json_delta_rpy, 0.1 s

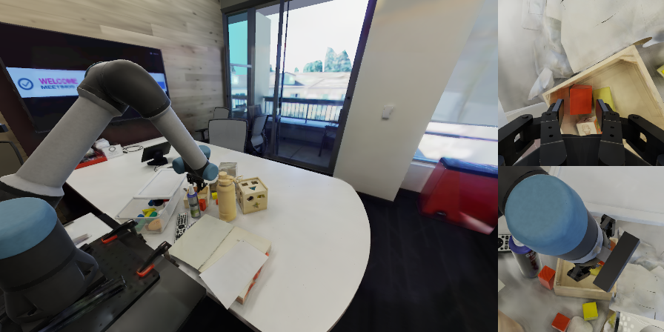R 611 183 75, 1 40 -92, 12 -91 -39, 39. Camera 12 -535 646, 78 45 -43, 49 -87 0

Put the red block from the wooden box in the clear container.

{"arm": {"position": {"x": 0.1, "y": 0.9, "z": -2.1}}}
